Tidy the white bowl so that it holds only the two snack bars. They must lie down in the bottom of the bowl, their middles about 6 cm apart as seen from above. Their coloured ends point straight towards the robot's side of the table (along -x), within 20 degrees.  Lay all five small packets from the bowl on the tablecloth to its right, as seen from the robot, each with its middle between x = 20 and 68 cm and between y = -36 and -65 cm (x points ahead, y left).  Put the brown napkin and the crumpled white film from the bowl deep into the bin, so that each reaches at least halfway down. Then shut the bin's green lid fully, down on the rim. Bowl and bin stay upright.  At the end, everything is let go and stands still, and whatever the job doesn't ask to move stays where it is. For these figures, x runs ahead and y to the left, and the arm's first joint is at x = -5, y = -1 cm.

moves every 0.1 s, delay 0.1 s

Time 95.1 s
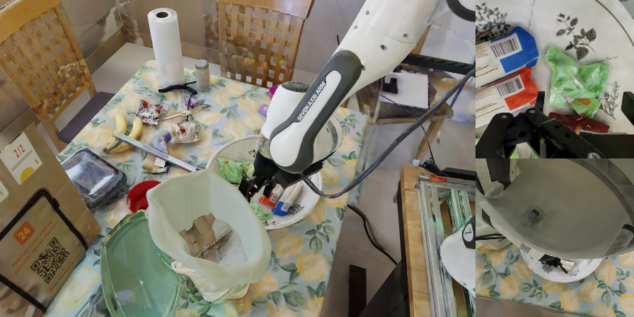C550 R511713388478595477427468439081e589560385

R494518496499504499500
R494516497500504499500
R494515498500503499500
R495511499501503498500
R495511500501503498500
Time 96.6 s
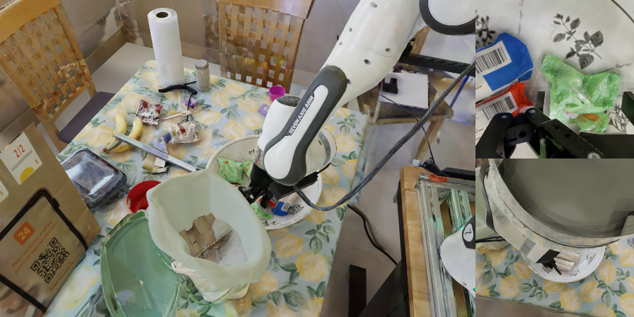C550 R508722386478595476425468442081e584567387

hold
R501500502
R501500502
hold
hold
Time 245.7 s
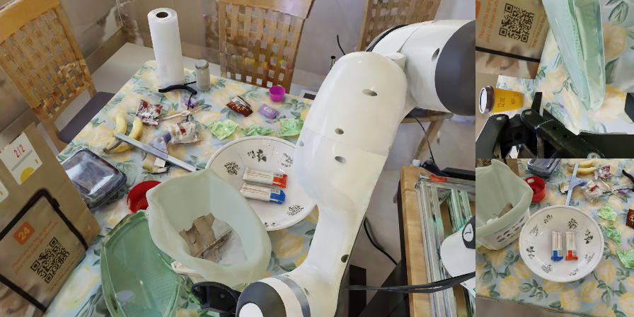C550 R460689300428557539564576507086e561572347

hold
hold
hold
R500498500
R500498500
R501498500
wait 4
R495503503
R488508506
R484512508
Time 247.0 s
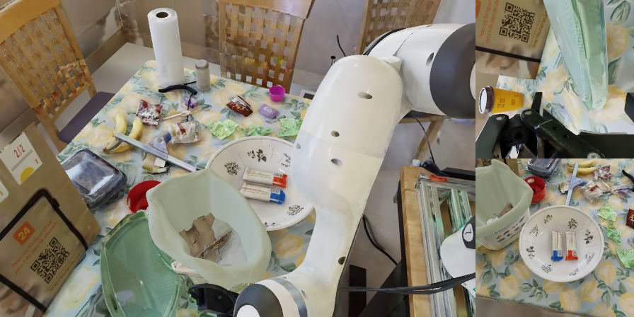C550 R459689300427557539564577507086e560573347

R482516509
R483518508
R487516504
R489515502
R490514501
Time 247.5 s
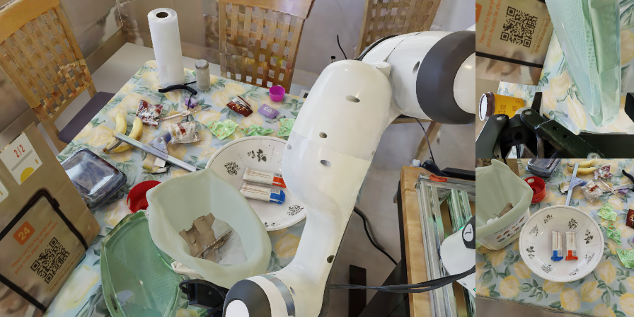C550 R455692304427555541563577507086e559576348

R490513501
R489514501
R489514501
R490513501
R492511500
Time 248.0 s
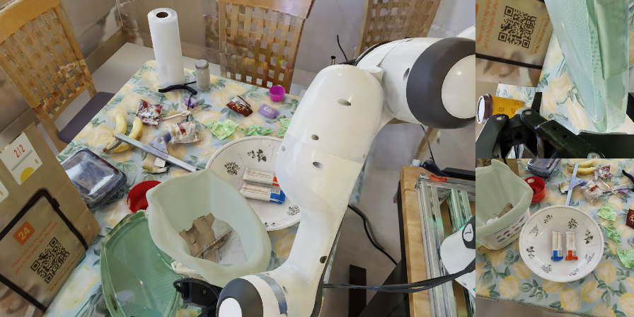C550 R452694305427556541563577507086e558579349

R495510499
R496508498
R497508498
R497507498
R497507498
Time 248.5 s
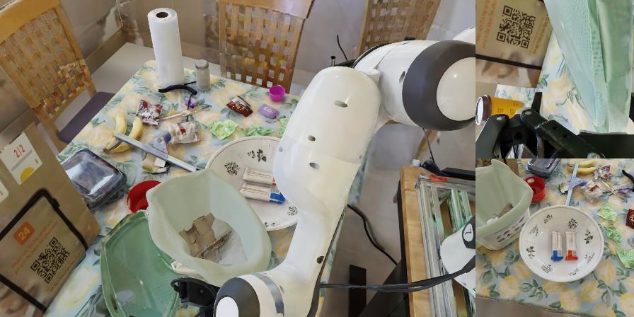C550 R451695305428556540563577507086e557580349

R497506498
R498505499
R499503499
hold
hold
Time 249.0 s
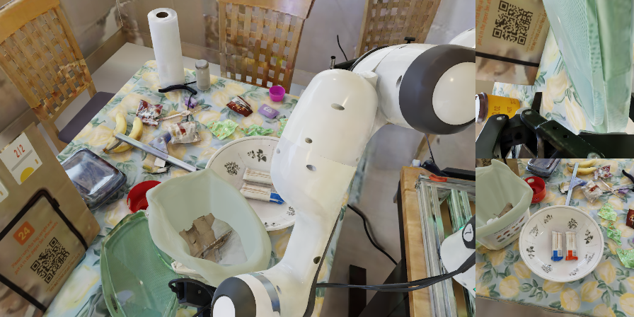C550 R451696305428557539564577507086e557581349

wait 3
R495494498498501504500
R491488495496502508500
R485481491493504513500
R482475489491506517500
R481469489488508521500
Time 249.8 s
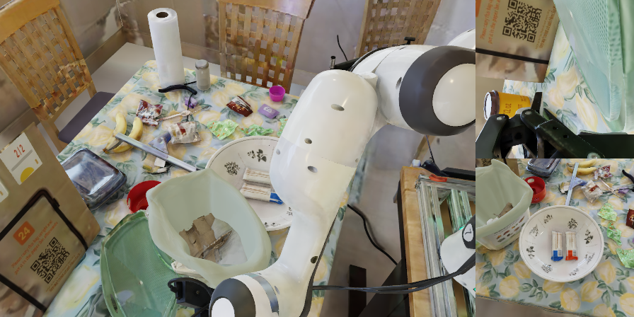C550 R447693303424553537558581505086e556581348

R480464488486509523500
R483461490485509523500
R485459491483509523500
R489457494482509523500
R493456497481509522500
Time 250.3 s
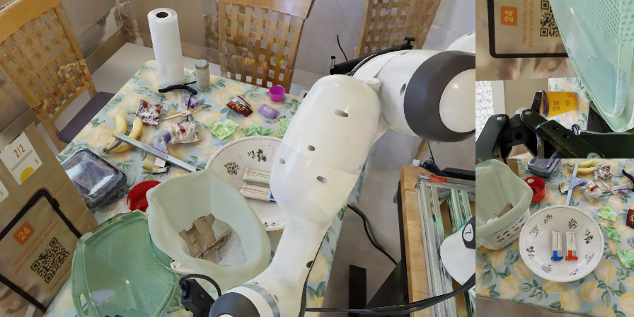C550 R440682300415537537535593487086e556581345

R497456500481508522500
R501455503480507522500e509482499
R505454506480507522500e511479500
R509453508480507522500
R513451509480506522500
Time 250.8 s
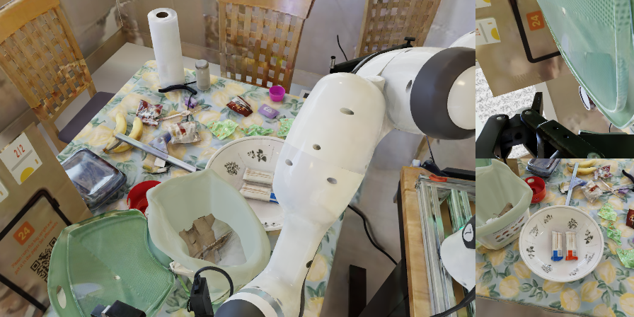C550 R437670299411523538509593464086e557579345

R516452510480506521500
R519453512479506520500
R522454515479505520500
R524455518478505519500
R527457520478505519500
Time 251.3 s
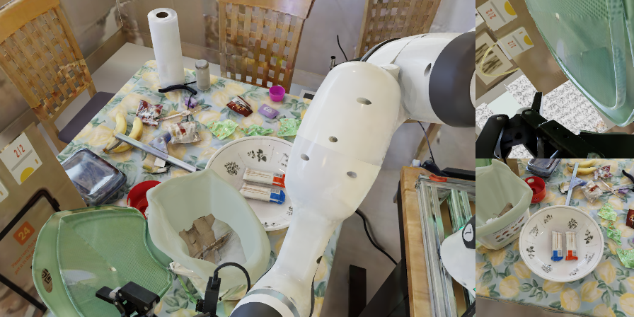C550 R439656300409511541483580442086e560574345

R529458522478505517500
R532460523478506517500e523468511
R534463524477506515500e524467510
R537466525476507514500
R541469524476508513500
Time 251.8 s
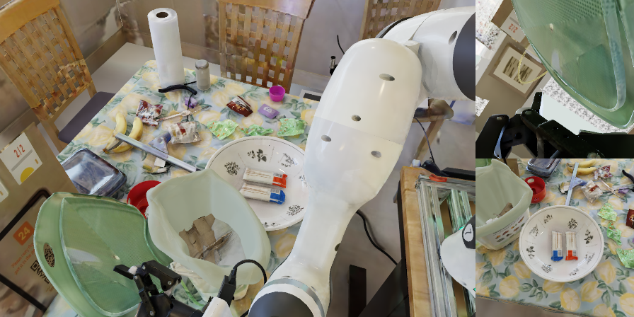C550 R445645305410504544465556424086e564567349

R543471524476508512500
R546474524476509511500
R548476524476509511500
R548478524477510509500
R549480524477511508500
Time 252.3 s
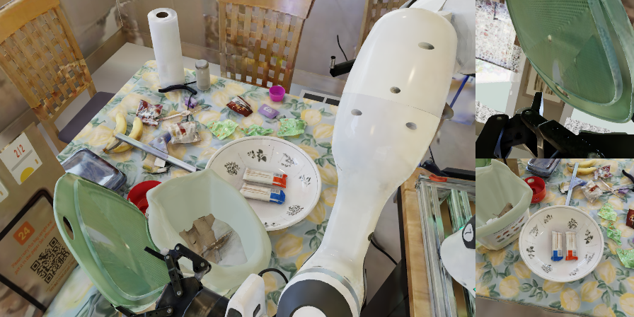C550 R456637309414507550452524415086e571560352

R545482524477512505489
R542483523477512502489e538468508
R538485523476511500482e541468510
R534487524476509499491
R533488523476508499483
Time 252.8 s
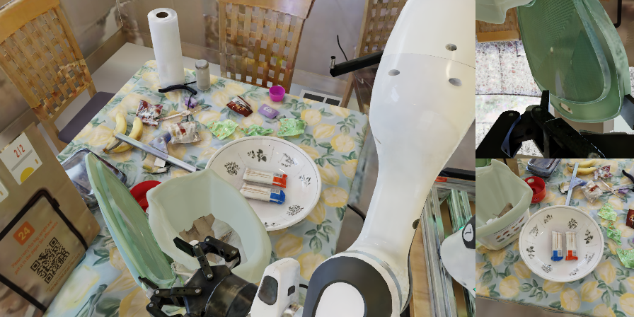C550 R468632313420522556441495419069e580552356

R533491524476508499491
R534495524476509499487
R534498523476509499495
R535503524475508497495
R536508524474507496500
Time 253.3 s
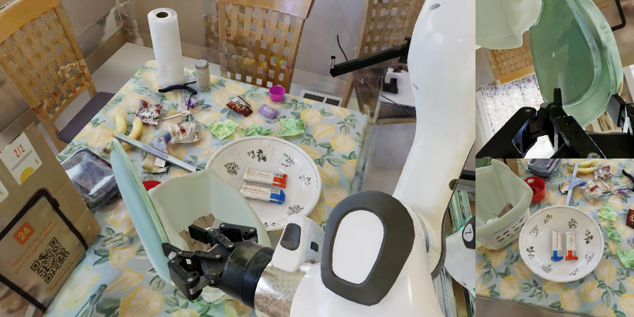C550 R476628318425540553435471430050e593547366

R538516526473506494500
R541522527472506493500
R543529526471506493500
R545533524471506494500
R537526515477505496500
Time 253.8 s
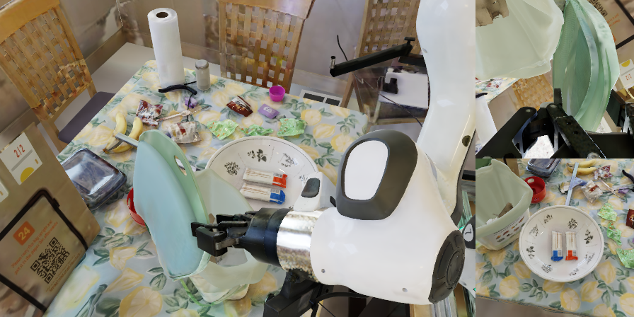C550 R487633327431558543429455446050e603552384

R535527512477504497500
R533527510476504498500
R532533511474503498509
R532539513473503498509e538558555
R526531510479502499506e529554546
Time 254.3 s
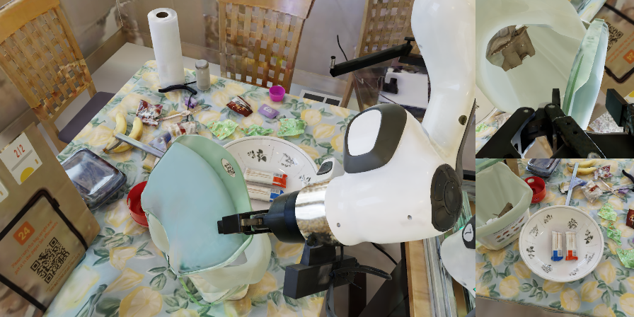C550 R497645332435571527425445464056e612563400

R522533506480502499512
R518535502479502499512
R513538500480502499523e518559532
R509538500482502500514e515561529
R510530498485501500513
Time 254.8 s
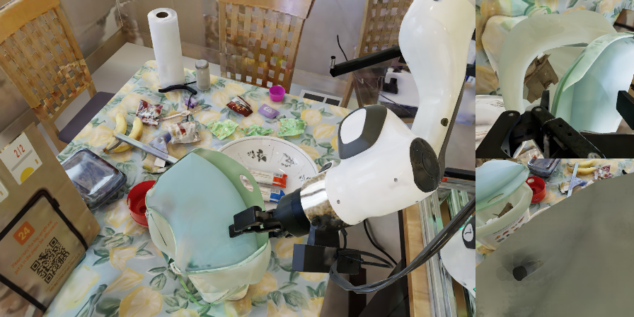C550 R502660336437576511423439479077e620579412

R513524495487501500500
R520511494491501501500e525545516
R526502495494501501500e529537513
R524496496496501501500
R529485498
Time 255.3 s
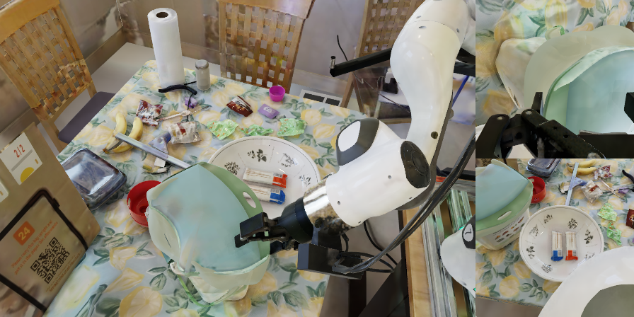C550 R505669333437577501423437486085e624594418

R535476500e541516505
R530477502e535512504
R524484504
R516491506
R512495505
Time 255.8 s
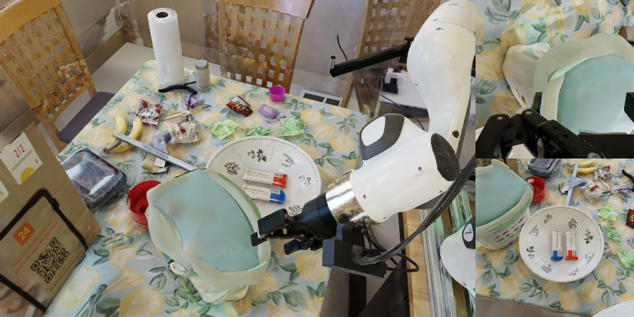C550 R512664331435576499425436488085e632598419

R510496505
R509496504
R508497504
R506498504
R504499503
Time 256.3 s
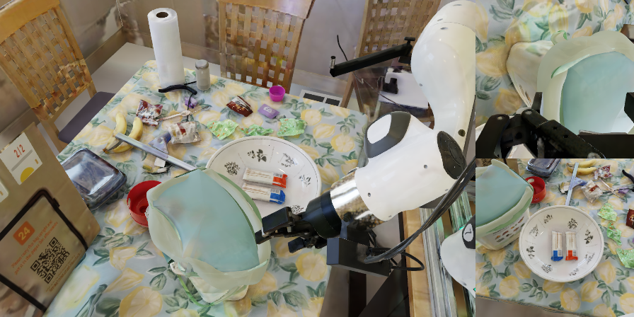C550 R514663332436577501424437487085e634599419

R502500501
hold
hold
hold
R498500499
R498500499
hold
hold
hold
R498500499
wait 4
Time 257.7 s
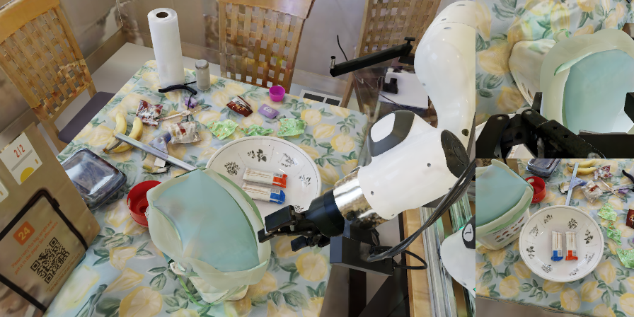C550 R515663332436577501424437487085e636599419

hold
hold
hold
hold
hold
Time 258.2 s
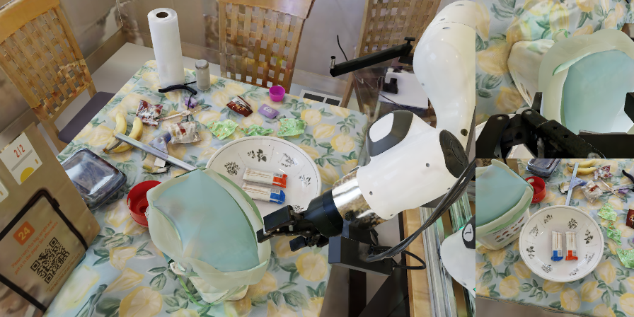C550 R515663332436577501424437487085e635599419

hold
hold
hold
hold
hold
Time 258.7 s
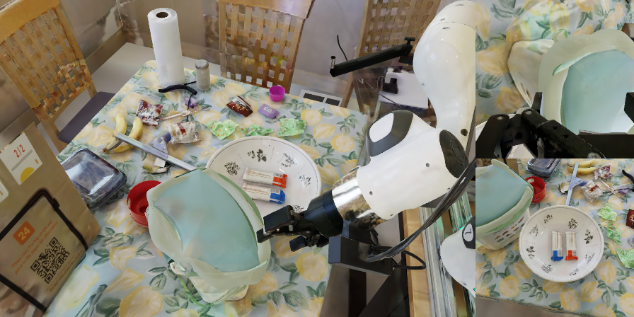C550 R515663332436577501424437487085e635599419

done
